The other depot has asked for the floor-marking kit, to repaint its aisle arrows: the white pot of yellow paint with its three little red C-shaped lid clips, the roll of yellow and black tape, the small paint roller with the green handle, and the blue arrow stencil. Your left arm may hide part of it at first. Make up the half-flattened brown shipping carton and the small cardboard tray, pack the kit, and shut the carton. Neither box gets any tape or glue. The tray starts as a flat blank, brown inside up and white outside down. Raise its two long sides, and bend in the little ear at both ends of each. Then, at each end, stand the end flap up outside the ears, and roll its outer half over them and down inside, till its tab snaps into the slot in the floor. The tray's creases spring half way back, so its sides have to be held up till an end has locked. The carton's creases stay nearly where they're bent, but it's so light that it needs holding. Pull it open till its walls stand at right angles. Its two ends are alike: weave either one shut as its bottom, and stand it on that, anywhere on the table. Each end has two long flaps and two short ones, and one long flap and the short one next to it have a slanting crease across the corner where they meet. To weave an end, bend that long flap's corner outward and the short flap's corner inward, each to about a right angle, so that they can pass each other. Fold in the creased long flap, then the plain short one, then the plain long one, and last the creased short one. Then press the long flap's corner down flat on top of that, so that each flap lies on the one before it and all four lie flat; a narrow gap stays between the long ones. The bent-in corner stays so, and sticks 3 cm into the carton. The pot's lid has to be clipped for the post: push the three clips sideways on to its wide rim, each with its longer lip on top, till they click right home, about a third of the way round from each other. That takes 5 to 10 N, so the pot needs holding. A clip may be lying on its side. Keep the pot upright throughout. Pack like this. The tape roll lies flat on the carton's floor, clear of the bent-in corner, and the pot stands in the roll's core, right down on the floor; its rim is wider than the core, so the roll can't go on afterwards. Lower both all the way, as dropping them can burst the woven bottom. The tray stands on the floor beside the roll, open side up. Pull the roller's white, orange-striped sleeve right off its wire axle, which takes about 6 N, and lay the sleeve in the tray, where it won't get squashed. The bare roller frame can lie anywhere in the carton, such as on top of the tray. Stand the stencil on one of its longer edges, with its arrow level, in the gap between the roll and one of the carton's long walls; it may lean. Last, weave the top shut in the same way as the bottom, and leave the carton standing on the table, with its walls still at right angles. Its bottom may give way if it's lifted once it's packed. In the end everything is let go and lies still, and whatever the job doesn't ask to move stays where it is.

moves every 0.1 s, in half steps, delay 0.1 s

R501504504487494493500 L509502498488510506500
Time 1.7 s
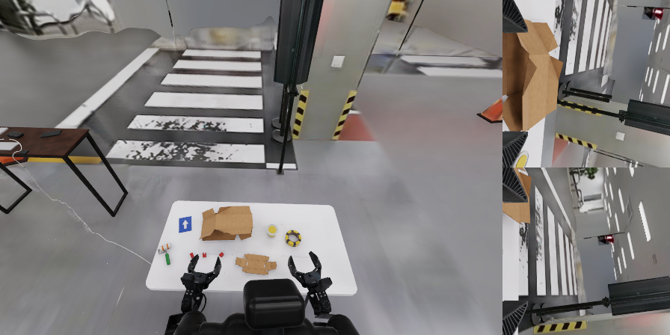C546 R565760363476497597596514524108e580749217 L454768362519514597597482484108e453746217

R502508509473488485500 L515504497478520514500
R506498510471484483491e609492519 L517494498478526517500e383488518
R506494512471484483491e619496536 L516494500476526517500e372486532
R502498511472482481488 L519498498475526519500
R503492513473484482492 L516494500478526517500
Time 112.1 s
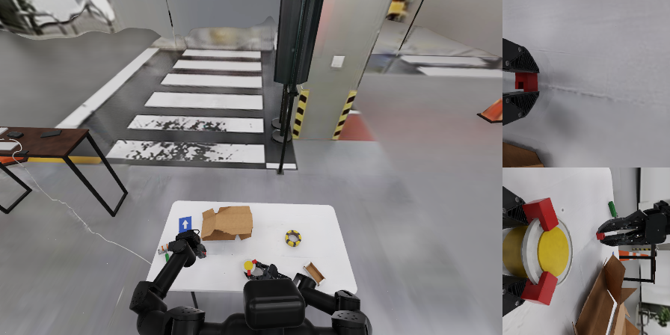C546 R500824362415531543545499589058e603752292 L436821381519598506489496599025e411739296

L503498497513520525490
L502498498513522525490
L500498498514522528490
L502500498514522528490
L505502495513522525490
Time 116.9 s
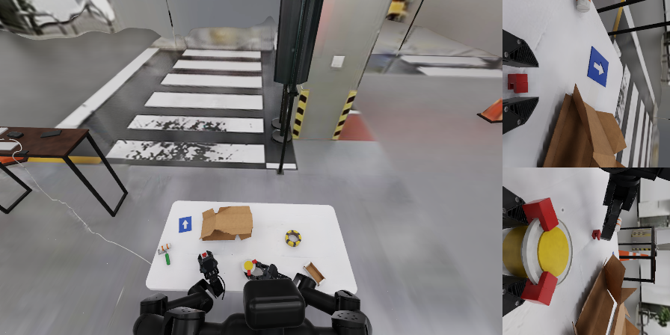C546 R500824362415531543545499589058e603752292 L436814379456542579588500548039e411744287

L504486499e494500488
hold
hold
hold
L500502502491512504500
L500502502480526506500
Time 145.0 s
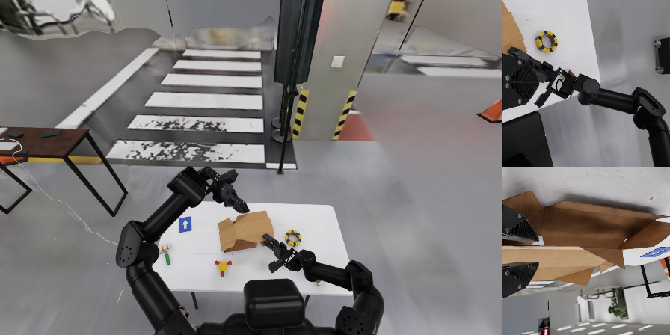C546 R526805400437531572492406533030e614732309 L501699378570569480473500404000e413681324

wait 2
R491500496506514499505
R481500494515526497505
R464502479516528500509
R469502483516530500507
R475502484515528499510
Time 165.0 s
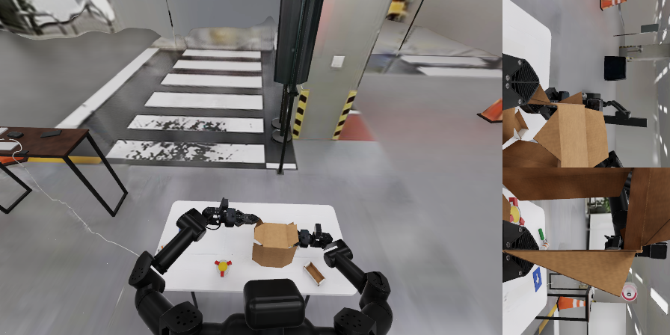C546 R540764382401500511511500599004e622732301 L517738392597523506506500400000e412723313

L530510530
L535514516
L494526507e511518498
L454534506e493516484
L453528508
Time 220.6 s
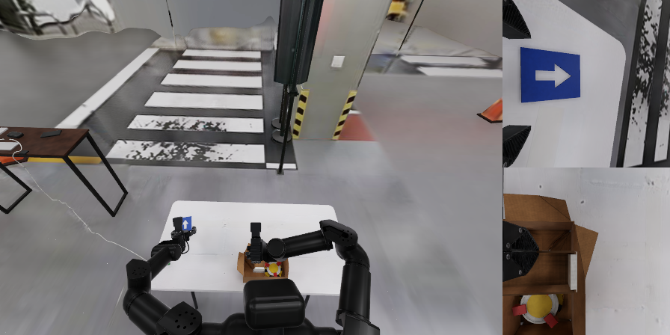C546 R511777359501597524600500499003e592690335 L400815420485568571598500521099e404719307

L490506506
L492508506502498500500
L490506506
L495506505
hold
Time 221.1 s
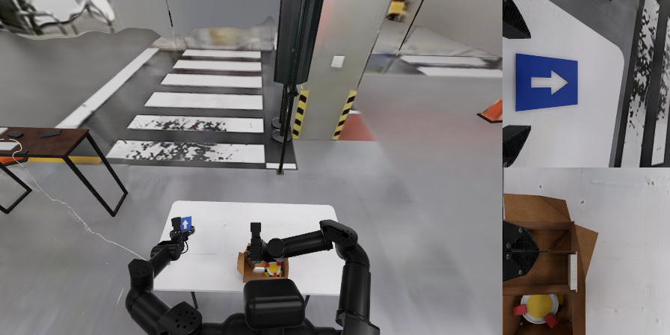C546 R511777359501597524600500499003e592690335 L397816421483567572597500523099e405721308

L506502501
L506502499
L506502499
hold
hold
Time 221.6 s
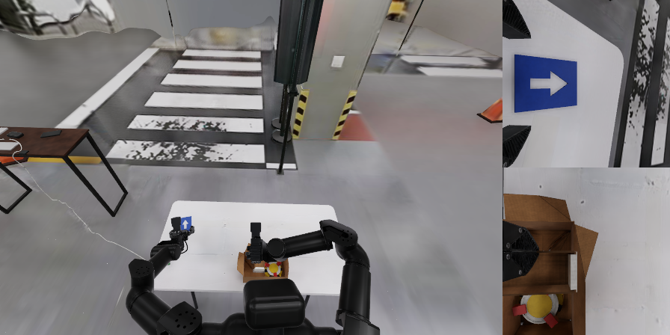C546 R511777359501597524600500499003e592690336 L397817421483567572597500523099e407722309

R498530498 L498520516
R499560496500498500498 L495540530
R503552495 L495532521
R504550499 L491530514
R501562504 L489532520
R504558499 L497530514
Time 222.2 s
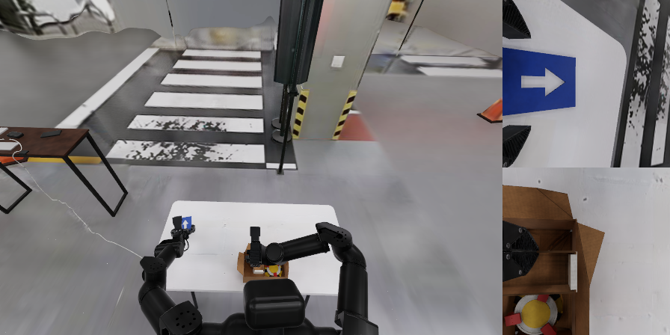C546 R510790358500597524600500500003e590696336 L397824428484567572598499522099e416727314

R504556501 L493522503
R501564504e493552494 L490522498
R504560499e498552491 L498520498
R503560495 L499506496502500500492
R500558502 L498500491500500500492
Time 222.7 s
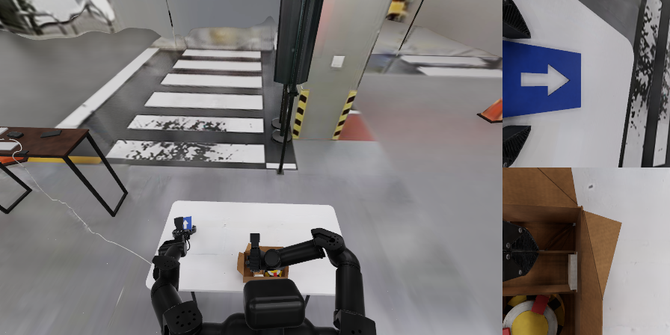C546 R510804359500597524600500500003e588706335 L397828428483567573597500523099e423732317

R502558498 L500500490500500500493
R504534501e502534490 L502502492
R503526503e505534489 L504500493498502500489
R502528500 L502500492498502500489
R502528500 L502500492498500500491
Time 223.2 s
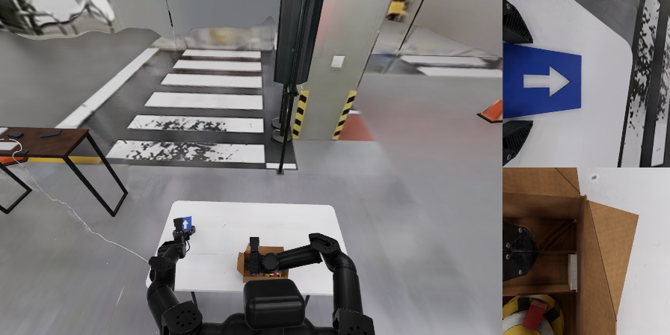C546 R511814358500597524600500500003e587713333 L396827427483566573597500522086e420731316

R502522500 L503502495
R502518500 L505502497500502500488
R502516502 L503502497500502500488
R502518502e505526489 L503504497498502500489
R502518500e507528487 L499504496
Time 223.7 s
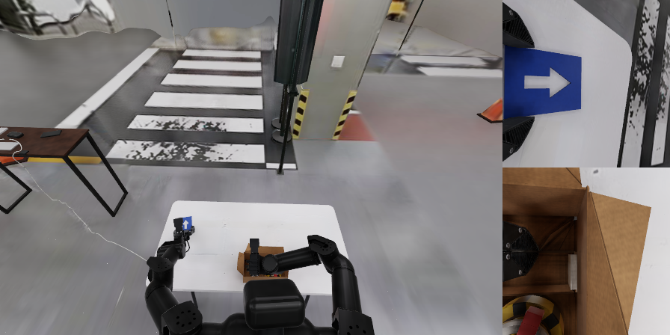C546 R510818358500597524600500501003e586716332 L397827427484566573598500522083e419730315

R502518498 L498504498
R502510502 L498504498
R502506502 L501502496
L501502496
hold
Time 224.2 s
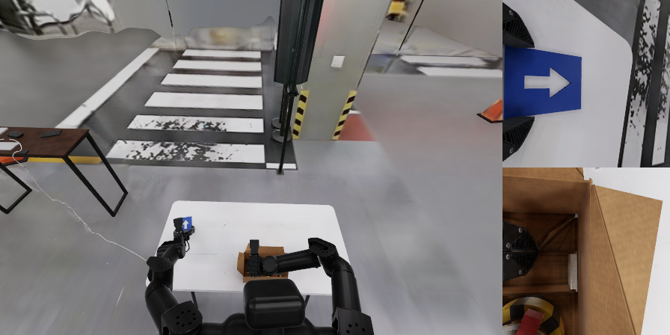C546 R511820358500597524600500500003e586719331 L397827427484567573598500522083e417729314

hold
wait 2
R502502502500500500514 L503474488
R502502502500500500512 L507446479
R502500500500500500510 L505432487
R500456500 L521420490505500495490
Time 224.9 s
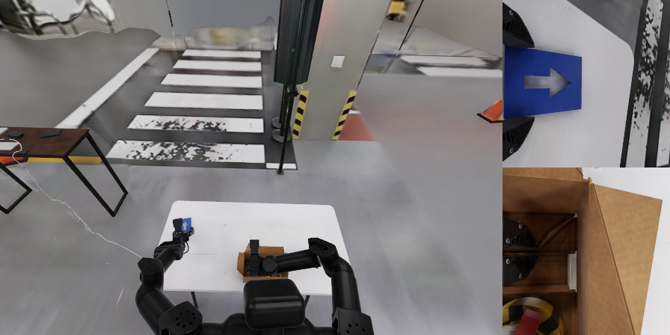C546 R511821358500597524600500500013e587718331 L397821422483568571598501522083e409724310

R500414500 L533412483504498493490
R495388505e534466506 L554412480504496482490
R495388503e530466505 L580420481506496475490
R496408501 L582440484505496477490
R495422503 L570450489505494479490e483496474
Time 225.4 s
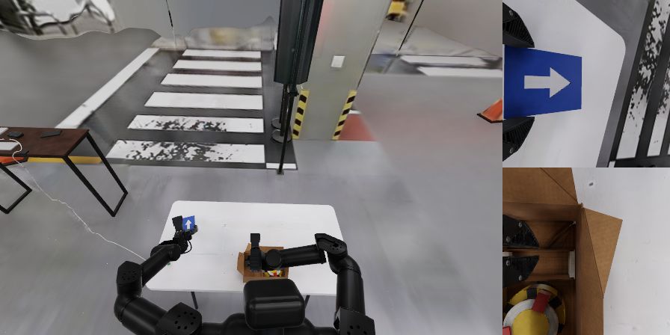C546 R511798358501597524600499500013e592711332 L412805415491569572596486525083e398714301

R498430502 L564458488505494479490e487500476
R497448503 L545468494504496484490
R497450503e502452509 L543468493504496484490
R500442500e502440511 L551462491504494481490
R501430506 L562458488505494479490
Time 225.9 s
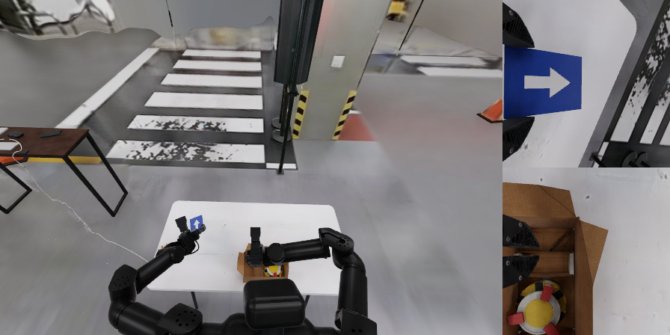C546 R511784358500597523600500500013e594702334 L426799411500569572591470528083e396713297

R502450502 L545468494503496486490
R503456515504498501500 L545466494503496486490
R504454526506494501500e506446501 L551462491504494481490
R506446536508494502500e506438501 L564460488505494479490
R508460528506496499500 L541470493503496486490
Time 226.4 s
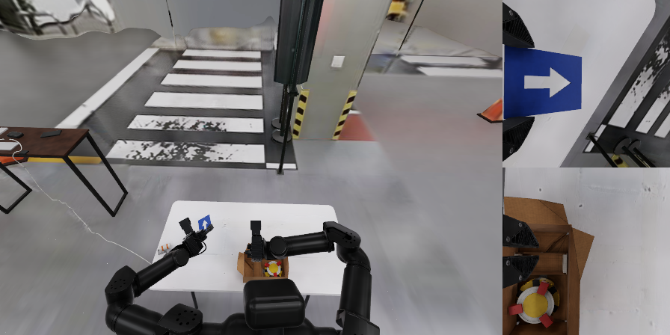C546 R511772362498596527600501503013e595692334 L441793407508568573584456532083e395713295

R510466535506496499508 L543468493506498485490
R511462550508494500508 L549464491506494481490
R512454564510494500507 L565464486505496477490e501514488
R507470543506496501500 L541472493504498484490e500514490
R509468543508494502506 L541472493506498485490
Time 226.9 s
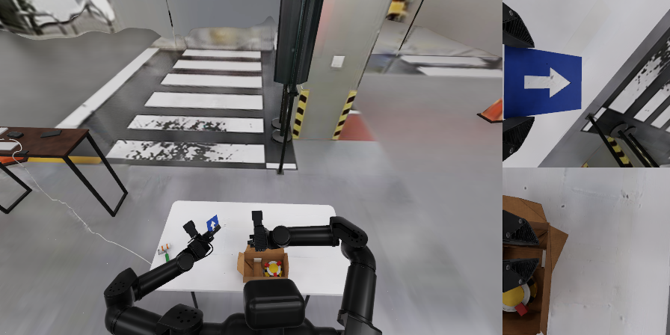C546 R513764372497595532600500508021e597685334 L454787403517565574576443532083e395715293

R511462552510492502505 L554468490509496479490
R513452567512492503500 L569466485510496476490
R514452565510492500507 L567468485508498475490
R514452565510492500506 L567466485510498476490
R512452564512492503505 L563468486509498478490
